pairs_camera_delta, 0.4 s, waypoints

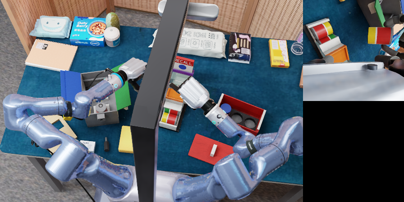R 101 -26 1407, -50 8 86, -67 -66 -33, 71, tips -23 62 137, -29 150 136, -29 83 76, -47 87 73, -63 88 64. L -20 -63 1453, 56 63 54, 57 -76 31, 45, tips 33 76 136, 38 140 134, 36 85 76, 53 87 71, 71 91 66. Camera 1463, 0 -48 -87

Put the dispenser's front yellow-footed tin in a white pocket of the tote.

R: position x=+1 y=+1 z=+1 rotation rx=+0.1 ry=+0.3 rz=+0.2 grip=+7 thumb thumb_x=+0 thumb_y=+1 thumb_z=+0 index index_x=+0 index_y=-1 index_z=+0 middle middle_x=+0 middle_y=+0 middle_z=+0 ring ring_x=+0 ring_y=+0 ring_z=+0 | L: position x=-61 y=-19 z=+9 rotation rx=+5.8 ry=-9.3 rz=+3.0 grip=-25 thumb thumb_x=+0 thumb_y=-1 thumb_z=+0 index index_x=+0 index_y=+0 index_z=+0
